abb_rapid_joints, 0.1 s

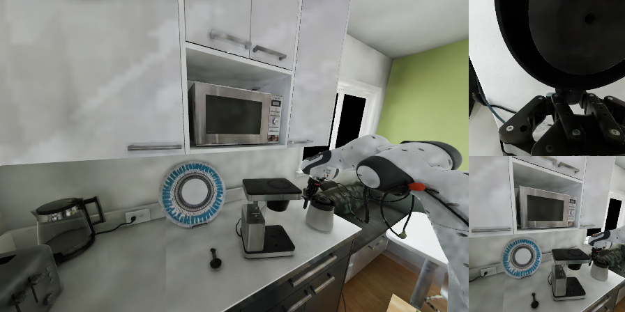R joints 17 24 -51 -106 34 130 -44, 602 -309 140, 23 -1 -97, 11 99 1, 29. Camera 130 605 618, 83 -52 -21, -53 -85 2
MoveAbsJ [16.9,24.3,-51.0,-105.8,33.7,130.4,-43.5], vmax, fine, tool0;
g_MoveTo 28.7;

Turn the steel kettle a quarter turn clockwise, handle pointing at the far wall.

MoveAbsJ [17.0,24.5,-51.2,-105.4,33.3,130.2,-43.8], vmax, fine, tool0;
g_MoveTo 44.8;
